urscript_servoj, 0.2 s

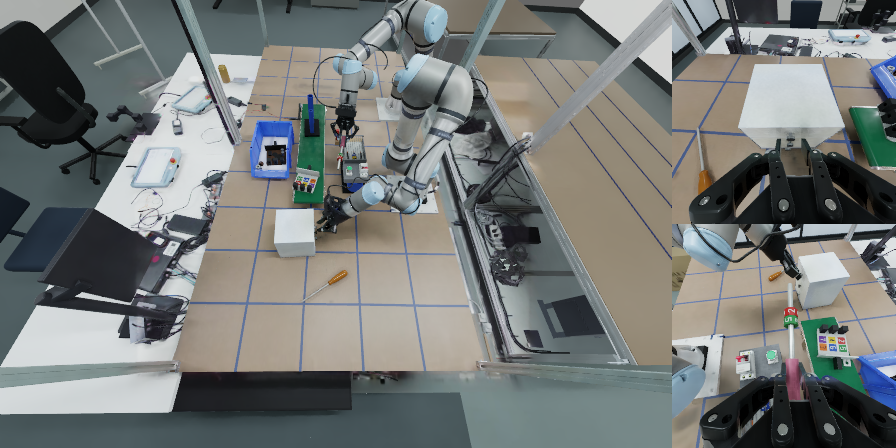R joints 132 -67 86 -133 -72 -36, 397 284 265, 7 50 -87, 99 -14 0, 21. L joints -31 -99 -132 -13 58 47, 492 660 146, 64 5 -77, 7 -100 0, 35. Camera 461 1142 1032, -4 -49 -87, -100 0 5
servoj([2.3043, -1.1658, 1.4970, -2.3243, -1.2482, -0.6204]) # right
rq_move(196) # right
servoj([-0.5349, -1.7297, -2.3056, -0.2307, 1.0071, 0.8265]) # left
rq_move(155) # left

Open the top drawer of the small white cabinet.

rq_move(254) # right
servoj([-0.5380, -1.7336, -2.3037, -0.2270, 1.0098, 0.8231]) # left
rq_move(154) # left
